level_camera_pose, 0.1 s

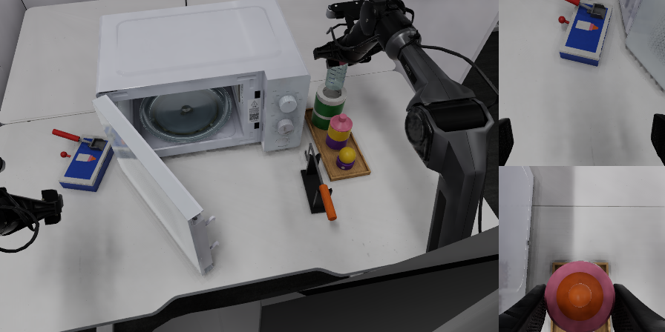R 213 582 738, -10 85 51, 98 1 18, 46. L -386 576 343, -9 75 65, 99 0 14, 100. Camera 796, 0 80 59, 100 0 0
R553646435490585551598501518046 L404644336491575565599500514100

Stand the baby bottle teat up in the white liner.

R554642436489582556598501518039 L403644336491575565599500514100
